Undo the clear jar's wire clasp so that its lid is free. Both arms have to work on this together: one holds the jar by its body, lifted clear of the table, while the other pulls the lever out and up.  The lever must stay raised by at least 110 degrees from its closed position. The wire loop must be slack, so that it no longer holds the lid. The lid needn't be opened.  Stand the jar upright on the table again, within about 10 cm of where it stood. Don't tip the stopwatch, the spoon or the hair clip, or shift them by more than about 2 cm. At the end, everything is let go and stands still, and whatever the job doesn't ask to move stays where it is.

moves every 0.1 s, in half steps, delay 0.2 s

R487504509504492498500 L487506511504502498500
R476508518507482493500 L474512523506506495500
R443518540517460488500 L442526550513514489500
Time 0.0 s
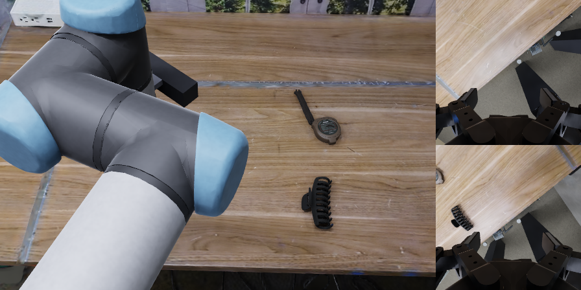C554 R597641341502600502574500433085 L473646341500600496574497433085

R415530558525440484500 L414542572518520482500
R383542579536420480500 L383558599524528476500
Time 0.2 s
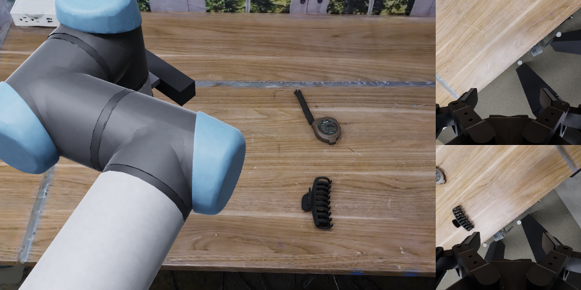C554 R596641342503600504576500435085 L472646342501600497574497433085

R358550594544404478500 L358568618529532469500
R341554603552394481500 L343578629531536465500
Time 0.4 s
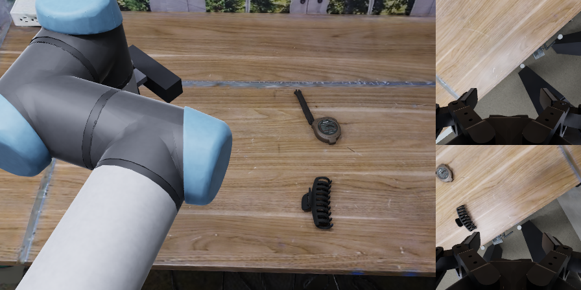C554 R590643347506599511585501447085 L466649347506600502570497429085

R329556609557388485500 L334584636533538463500
R324558609560384492500 L330588639532538459500
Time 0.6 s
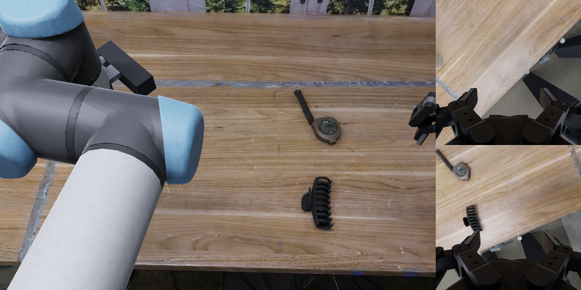C554 R582646354507597522594501466085 L458652355513599507565497424085

R320558610560382500500 L329590641532538457500
R317560608561382508500 L329594643530538455500
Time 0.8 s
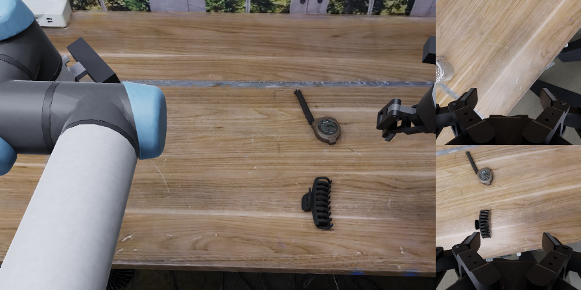C554 R574648359505595532599501483085 L451656361520597511560497420085

R317560606560382514500 L331596645528538455500
R317560602558382523500 L337602644526538453500
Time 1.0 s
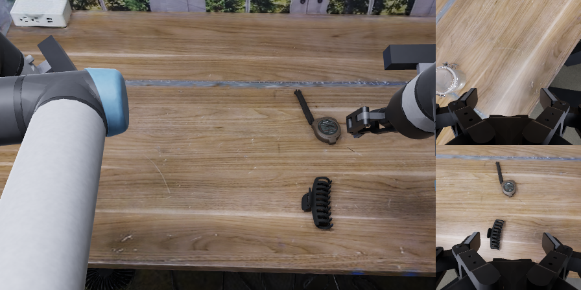C554 R564651366495590544600501508085 L441661370529594515553497415085

R317560600555382529500 L341608646526538451500
R324558593549388533500 L356614638522536454500
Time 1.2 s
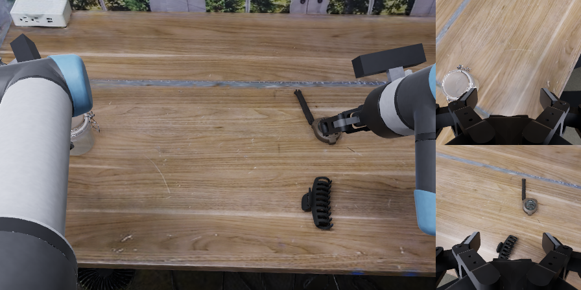C554 R550655375477581553592501538085 L429668381542589518543497410085

R333556586544394536500 L372620629520534454500
R360548572535410535500 L406616605514528460500
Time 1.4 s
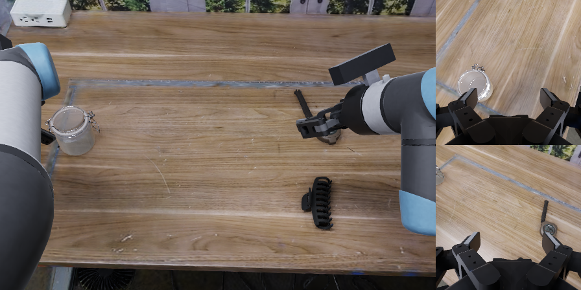C554 R541658380463576554584501555085 L422672388549585518538498407085

R383540559527422532500 L436610584511524467500
R416530544518444524500 L465588556508518475500
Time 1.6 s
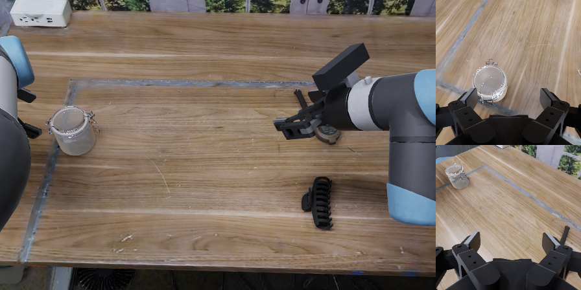C554 R529662386442565549565501576085 L412680398560578517529499404085

R441522532512460519500 L487570535504512482500
R464514520507476511500 L498546518503508488500
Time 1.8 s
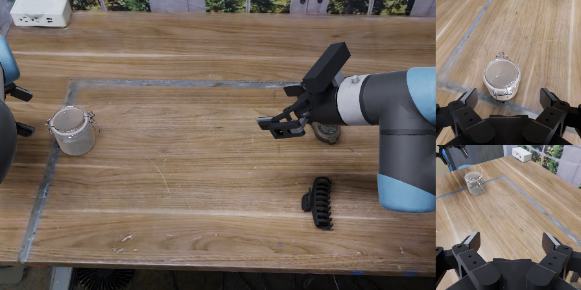C554 R523664389433560544555501583085 L409685402565574516525499403085

R479508510505486508500 L501530508501504492500
R488504505502492504500 L502518502
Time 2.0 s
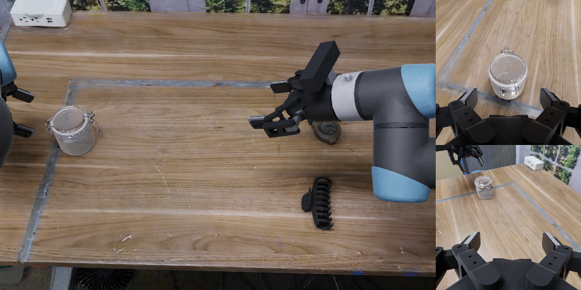C554 R519665391427556539547500588085 L408689405568571515522500402085

R494504501 L502512500
L500508498
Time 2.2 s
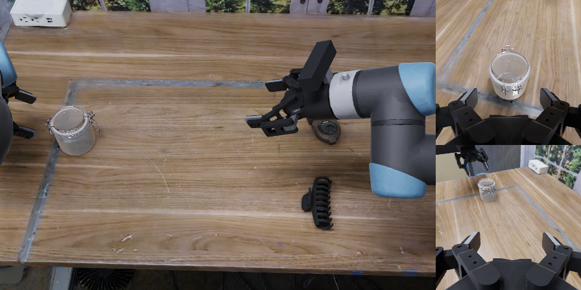C554 R518665392424554537544500590085 L408691405570570515521500402085

L500506498
L500504498
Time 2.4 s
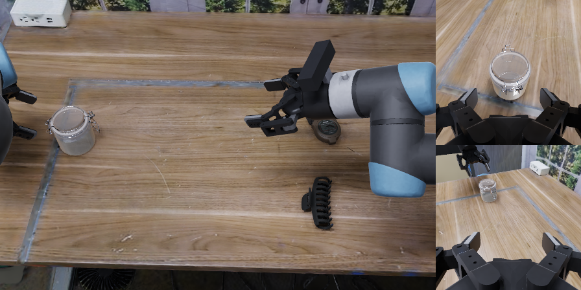C554 R518665392424554537543500590085 L408692405570570515521500402085

hold
hold
